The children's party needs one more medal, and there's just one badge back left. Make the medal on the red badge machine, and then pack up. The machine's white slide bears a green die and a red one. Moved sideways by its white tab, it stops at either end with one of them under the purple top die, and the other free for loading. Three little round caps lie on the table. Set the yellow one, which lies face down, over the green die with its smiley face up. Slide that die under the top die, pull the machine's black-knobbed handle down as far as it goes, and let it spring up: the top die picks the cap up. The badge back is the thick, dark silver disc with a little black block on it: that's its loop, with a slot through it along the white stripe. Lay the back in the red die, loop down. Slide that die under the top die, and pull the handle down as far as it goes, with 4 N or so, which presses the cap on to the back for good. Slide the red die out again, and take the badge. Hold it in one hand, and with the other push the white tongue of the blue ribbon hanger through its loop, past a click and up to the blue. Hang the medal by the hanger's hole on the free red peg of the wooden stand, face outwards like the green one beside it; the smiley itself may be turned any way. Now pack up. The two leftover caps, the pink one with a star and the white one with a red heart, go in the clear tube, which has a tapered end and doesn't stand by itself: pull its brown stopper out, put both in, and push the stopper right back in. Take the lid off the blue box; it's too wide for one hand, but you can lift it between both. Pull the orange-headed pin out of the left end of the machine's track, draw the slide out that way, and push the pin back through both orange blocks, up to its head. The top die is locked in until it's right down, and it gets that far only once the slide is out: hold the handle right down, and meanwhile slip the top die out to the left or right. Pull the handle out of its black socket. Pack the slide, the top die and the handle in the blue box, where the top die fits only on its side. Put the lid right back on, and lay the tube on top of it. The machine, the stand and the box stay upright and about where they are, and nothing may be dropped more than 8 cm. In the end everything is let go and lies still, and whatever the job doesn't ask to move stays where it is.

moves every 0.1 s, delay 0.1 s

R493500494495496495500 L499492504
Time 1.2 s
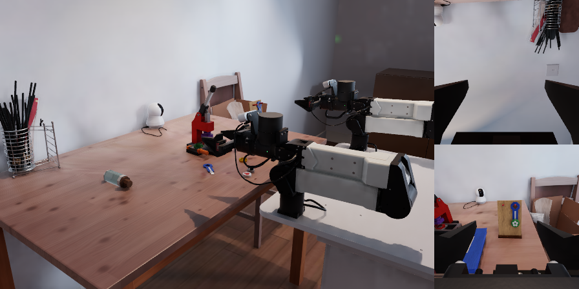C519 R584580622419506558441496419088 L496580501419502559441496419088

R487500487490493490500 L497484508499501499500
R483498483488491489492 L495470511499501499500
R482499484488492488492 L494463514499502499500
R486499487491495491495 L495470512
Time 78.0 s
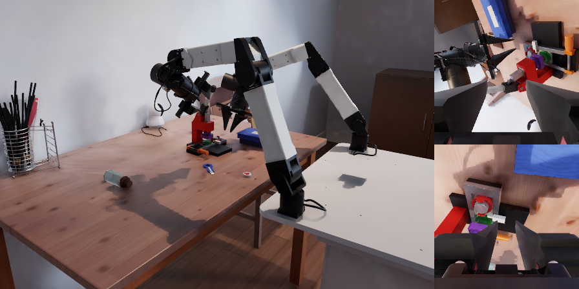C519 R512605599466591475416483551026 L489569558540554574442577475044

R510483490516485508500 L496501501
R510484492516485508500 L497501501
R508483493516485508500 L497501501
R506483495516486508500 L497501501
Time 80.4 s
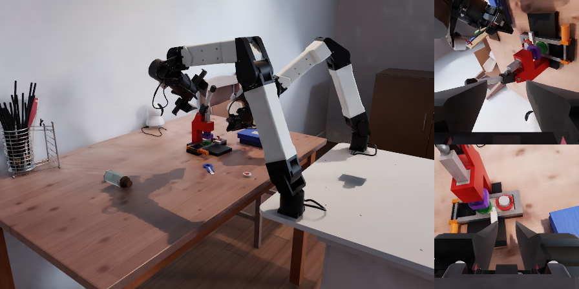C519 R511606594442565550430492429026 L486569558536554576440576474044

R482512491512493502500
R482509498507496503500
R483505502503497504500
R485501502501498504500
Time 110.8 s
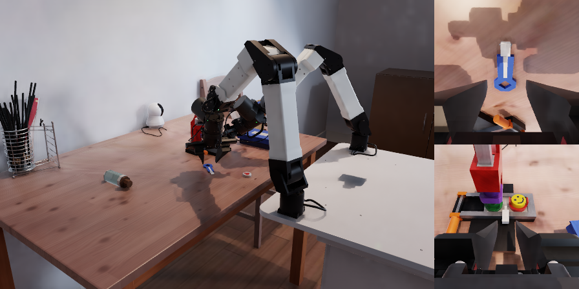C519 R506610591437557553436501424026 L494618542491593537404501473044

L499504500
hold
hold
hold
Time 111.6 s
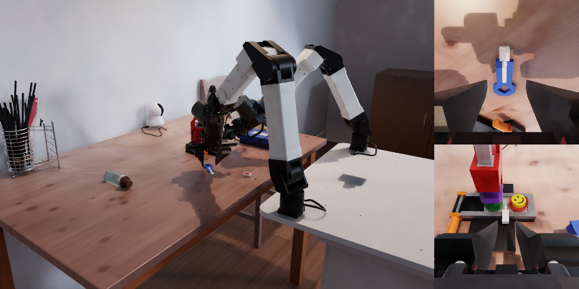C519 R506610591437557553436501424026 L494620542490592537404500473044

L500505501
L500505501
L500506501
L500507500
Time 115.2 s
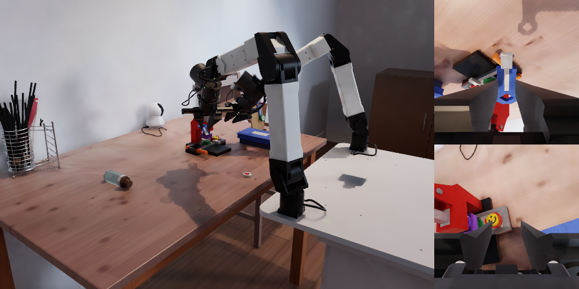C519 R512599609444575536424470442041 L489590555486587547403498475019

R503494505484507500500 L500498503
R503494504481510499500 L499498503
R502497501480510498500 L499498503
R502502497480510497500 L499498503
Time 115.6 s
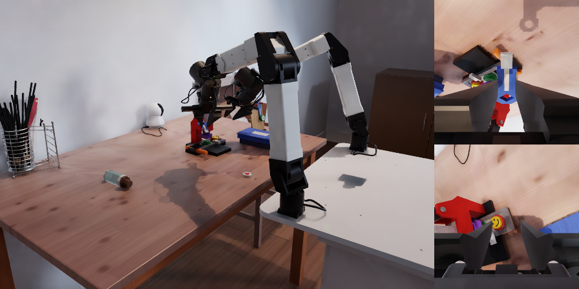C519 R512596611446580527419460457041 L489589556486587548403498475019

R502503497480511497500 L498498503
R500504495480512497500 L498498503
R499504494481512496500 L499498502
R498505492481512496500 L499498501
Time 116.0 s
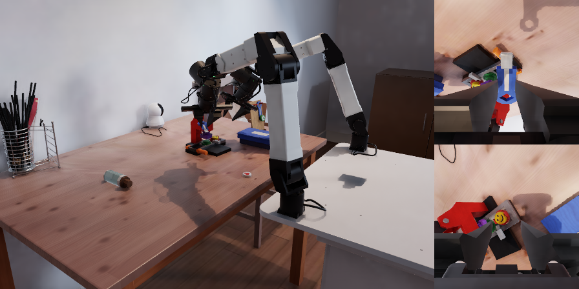C519 R511597610451586514414454479041 L489589556486587548403498475019

R498505492481512496500
R497506492481512496500
R497506492481512495500
R496506492481513495500
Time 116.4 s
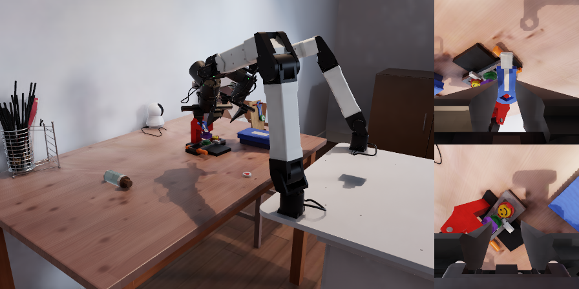C519 R508598607455589501411455503041 L489589556486586548403499475019

R496506492481513494500
R495507492482513494500
R496508493482513494500
R495507494482513494500
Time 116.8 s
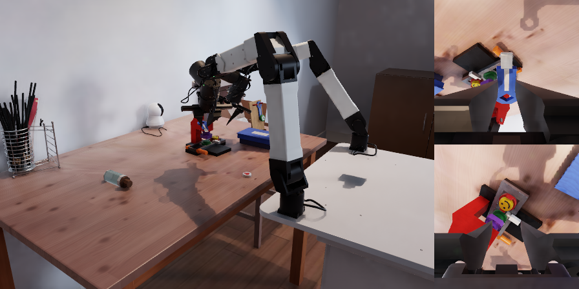C519 R504600604459590487411464530041 L489589556486586549403499475019

R494506496482513493500
R494506497482513493500
R496507497481513492500
R495506500482513492500
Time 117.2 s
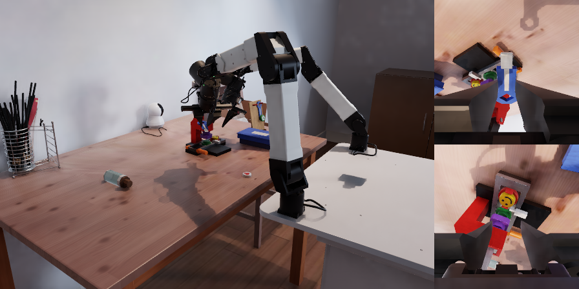C519 R501602604461589477416476548041 L489589556486586549403499475019

R495506501482513492500
R496510502484512492500
R498514502486510492500
R501510500491506494500
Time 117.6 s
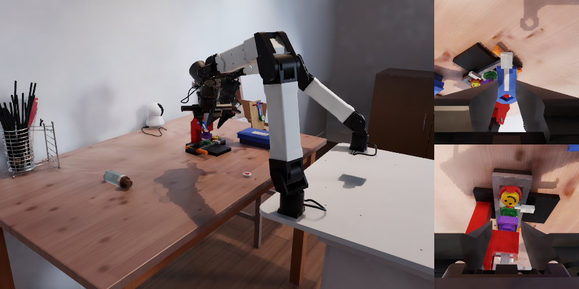C519 R496605605463586465424494565041 L489589556486586549403499475019

R504509499495503497500
R503509498497501498500
R501508500
R501507500
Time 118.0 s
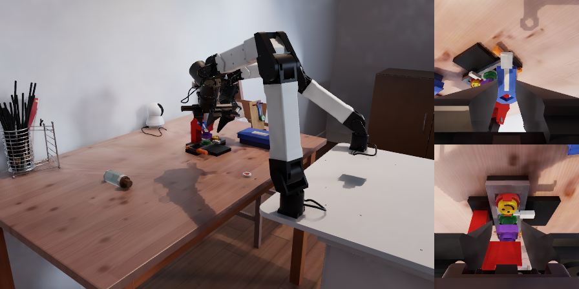C519 R497608605464586463426497567041 L489589556486586549403499475019

R502510500
R503510500
R502509500
R502507500
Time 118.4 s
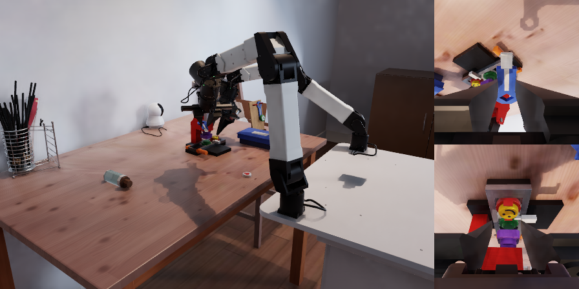C519 R497611605464586463426498567041 L489589556486586549403499475019

R502503500
R503502500
R503502499
R503502499
R503502499
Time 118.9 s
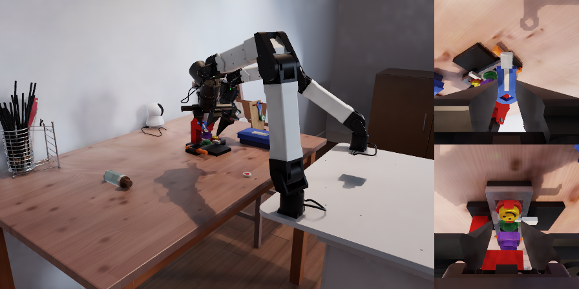C519 R496612605464585463426498567041 L489589556486586549403499475019

R503502500
hold
hold
hold
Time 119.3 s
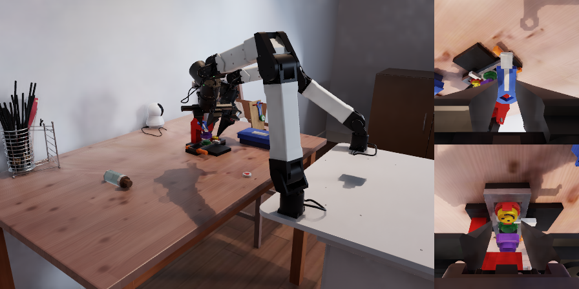C519 R497612605465585462426499567041 L489589556486586549403499475019

hold
R500503500
R500505500
R499504500
R498504501
R498506501
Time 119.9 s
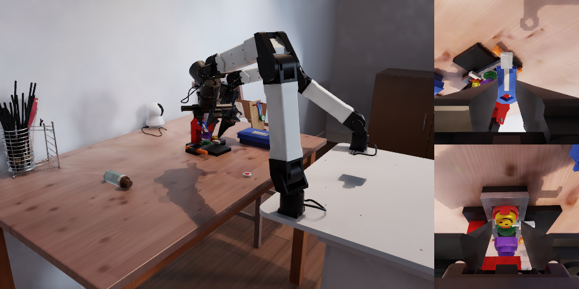C519 R498614605465586462426500567041 L489589556486586549403499475019

R498505501
R498502501500500501460
R499500501500500501460
R499500500500500501471
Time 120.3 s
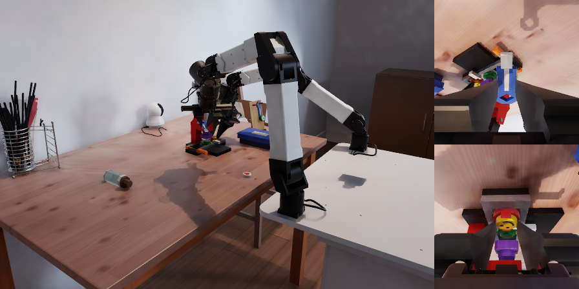C519 R497615605465585461426500567029 L489589556486586549403499475019

R499500501500500500472
R499500501501500500472
hold
hold
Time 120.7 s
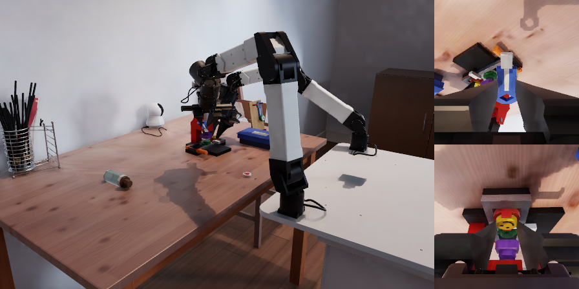C519 R497615605465585461426500567029 L489589556486586549403499475019

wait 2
R500490500
R500481500
R504470498500498502490
R509465496500496503490
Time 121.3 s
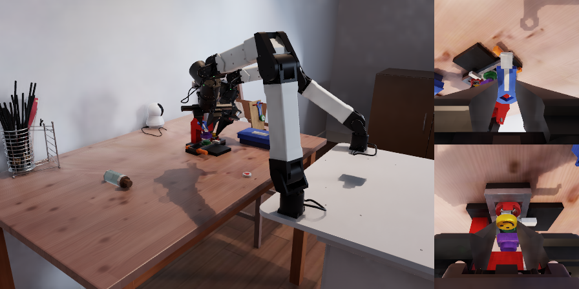C519 R497611605464585462426499567029 L489589556486586549403499475019

R510466496500496503490
R516467494501492507490
R522469493502488511490
R516473495502490511490
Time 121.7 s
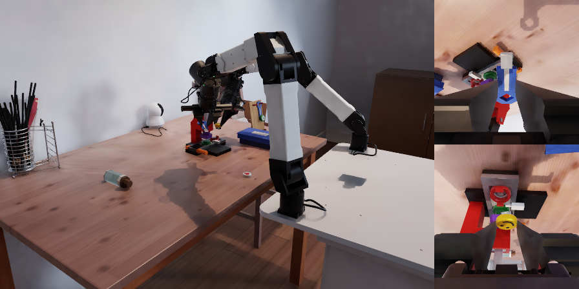C519 R503600604463584461422495562029 L489589556486586549403499475019

R515473496503489513490
R521474493504487514490
R515478495503490511490
R514477496503490513490 L506497503504500499490
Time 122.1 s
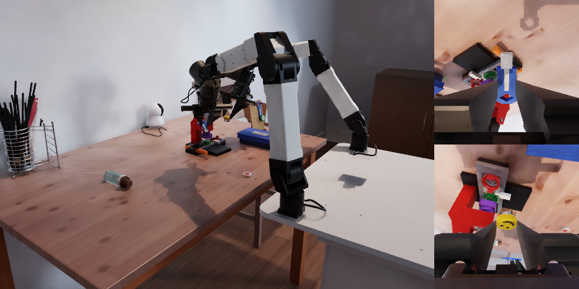C519 R510592602458581459416482551029 L489589556486586549403499475019

R521478494504488515490 L513494506507500498490
R525475493506486517490 L523488512513500495490
R523473493507486519490 L530485517517501493490
R513483495505490513490 L521489513512500495490
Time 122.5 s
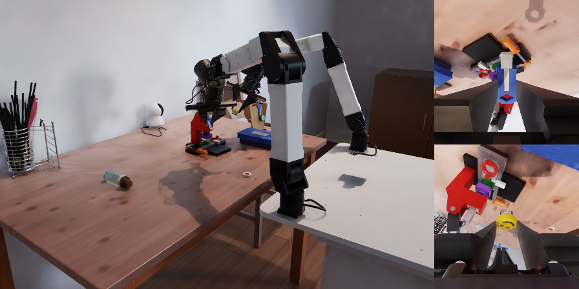C519 R521584599450575457414464535029 L496585559490579560403507476019

R513484496505490512490 L520488514512501494490
R518484495506489514490 L524486515514501493490
R515484495505491512490 L521487513512502494490
R513485495506491514490 L522485515512502493490
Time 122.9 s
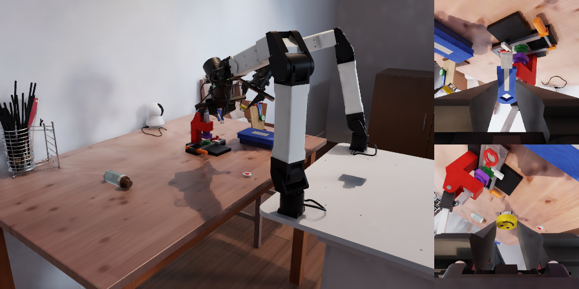C519 R526581597447572456415453525029 L503581564496570571404516478019

R517487494507490515490 L525485516513503492490
R514486496505492513490 L523486514511503493490
R513485496506491514490 L522484514511503493490
R517487495508490515490 L525483516512504491490
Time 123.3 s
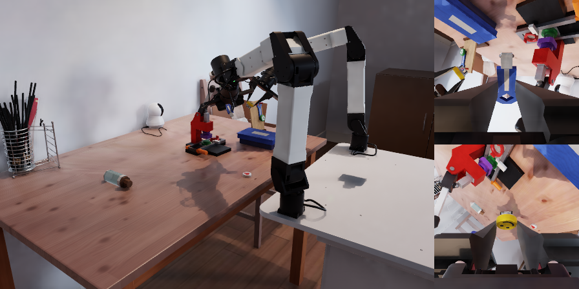C519 R533578596442568455420441514029 L511575569504559580405528484019

R515487495507491513490 L522485514510504492490
R514487495507492514490 L522484515510505492490
R517489494508491515490 L526482516511506491490
R514488495507492513490 L523485514510506493490
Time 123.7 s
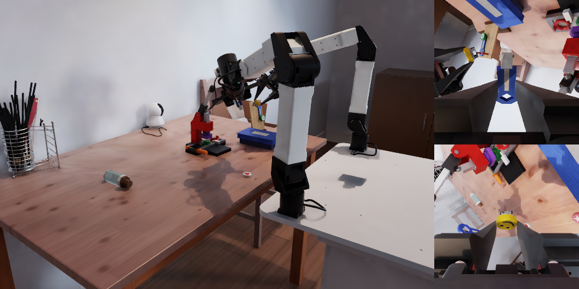C519 R541576593437564455429429500029 L521568575516545588409541496019

R514488496508492514490 L523485514510506492490
R517489495509491515490 L525484516510507491490
R514489495508492513490 L523486514508507492490
R514488495509492514490 L523485513508508492490
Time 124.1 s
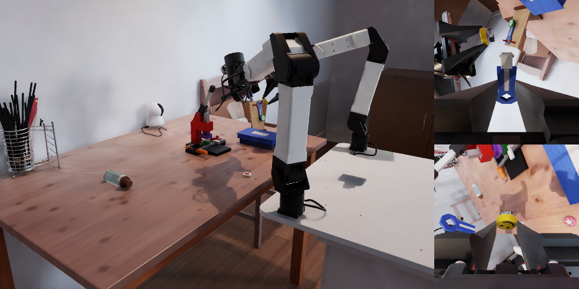C519 R546575592433560455438423489029 L529563580526533591413548508019

R518489494510491515490 L526483515509509491490
R514489495508492514490 L523485513507508493490
R514490495509492514490 L523484513507509492490
R517490494511492516490 L526483515508510491490
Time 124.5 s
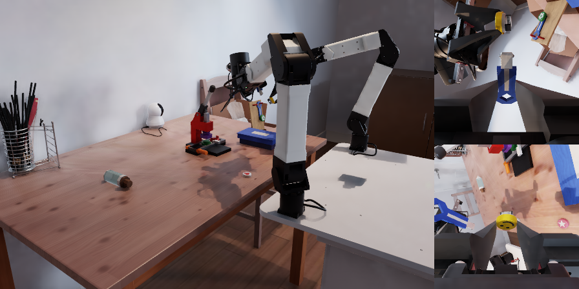C519 R553573590430556456449417476029 L538558585539521590420556522019

R514489495509493513490 L522487512507509493490
R514489495510493514490 L524486511506510493490
R519490494512492515490 L528484513507512492490
R515490494509493513490 L523488510505510494490
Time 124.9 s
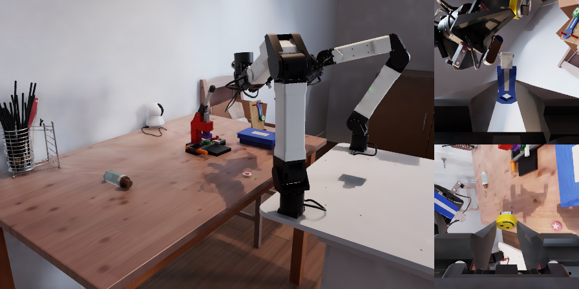C519 R559572589426551457463415463029 L547552589552509585430561536019

R515490493510493513490 L523489509505511494490
R520491492512492515490 L528487511506514493490
R515490494509493512490 L523492508504511494490
R516490494510493512490 L523492506503512495490
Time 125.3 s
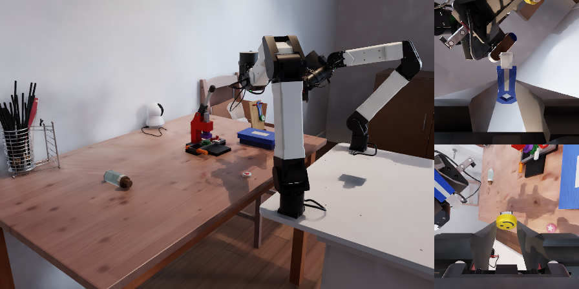C519 R566571587422546458477416451029 L557548593565499576442564551019

R520490493513493515490 L528490508504514494490
R525488490516492517490 L537493508504518494490
R525488490516491517490 L538495506504519494490
R525488490516491517490 L536497503503520495490
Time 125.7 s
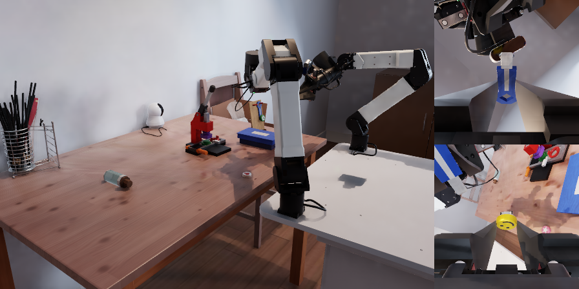C519 R575568585417540460495424435029 L570544597580488559461564566019

R524488490516492516490 L534500501503519496490
R516490491511493512490 L522502500501513498490
R516490491511494511490 L517506497500509499490
R517488492512494512490 L515508496500508499490
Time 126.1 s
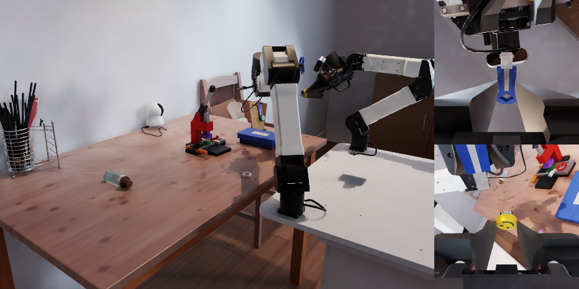C519 R581566584415535461507433426029 L579543596589484542476563574019

R517487491512494512490 L516510496500508499490
R510491492507495509490 L509511495500505499490
R504493493504496506490 L503510495
R501493495502497504490 L500510496
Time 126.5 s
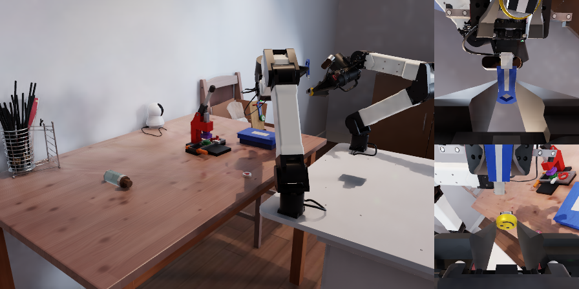C519 R586565582414532461514442420029 L583546594592483534483562577019

R501493496502498504490 L500510497
R501494497502498504490 L500509497
R501494497502498504490 L499508497
R500495497501499503490 L499507497
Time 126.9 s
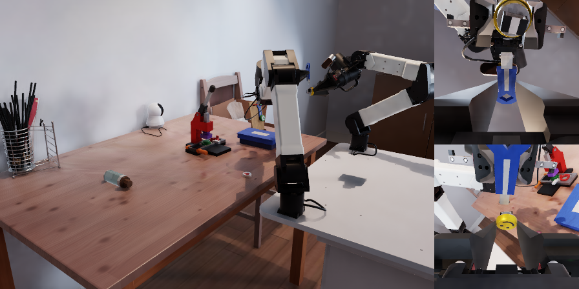C519 R586564582414531460517443419029 L583549592592483534483562576019

R500497498 L499505498
L500503500
hold
hold
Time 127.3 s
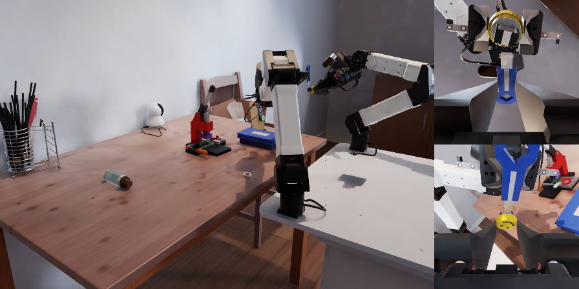C519 R586563581414530460518444419029 L583550591593483534483562576019

L500502501
L500501501
L500501501
hold
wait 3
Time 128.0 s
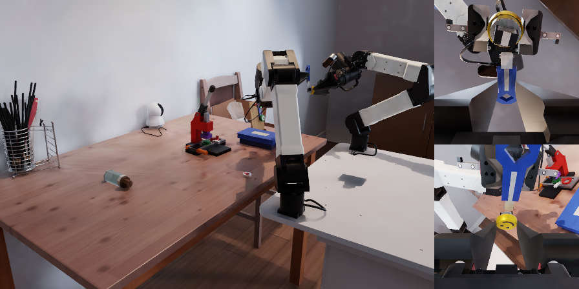C519 R586563581413530460518444419029 L583550591592483535483563576019

hold
L501502498
L501504496
L501503496
L501502497
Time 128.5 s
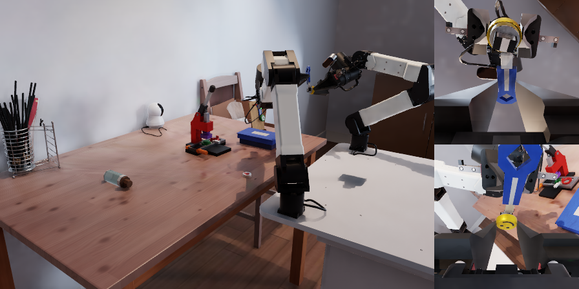C519 R586563581413530460518444419029 L583552591592483535483564575019

L500502497
L500503496
L500503495
L500505494
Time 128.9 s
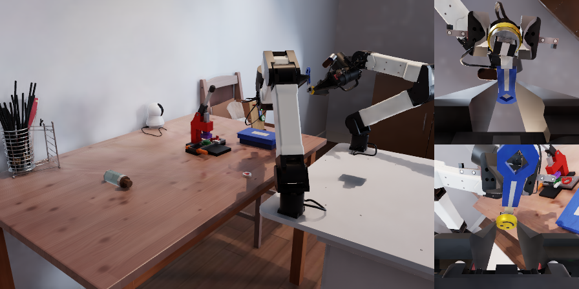C519 R586563581414530460518444419029 L583552590592482536482563576019

L500507494
L500508494
L501509494
L501511492498503502490
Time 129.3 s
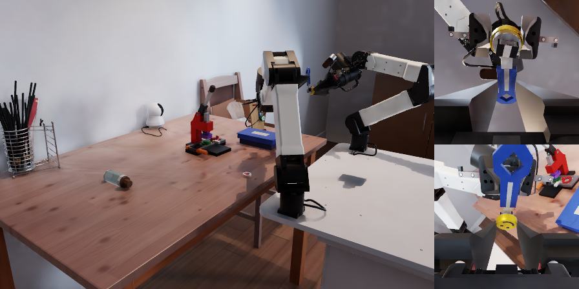C519 R586564581414531460518444419029 L583553589591481537482562577019

L501511492498503502490
L501510493
L501509493
L501507494
